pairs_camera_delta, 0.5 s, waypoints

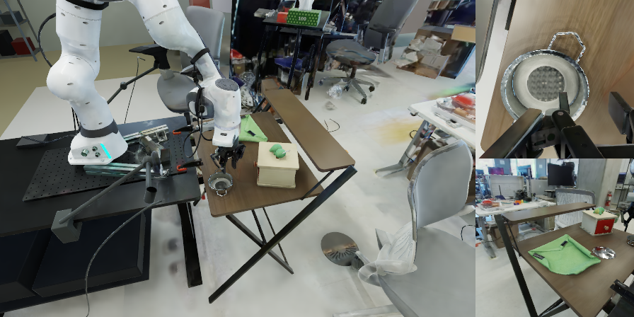R -35 37 966, -1 75 66, 83 -37 42, 43. Camera 733, 0 -75 -66

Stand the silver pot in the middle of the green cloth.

position x=+4 y=+26 z=+19 rotation rx=-0.4 ry=-0.3 rz=-0.3 grip=-8
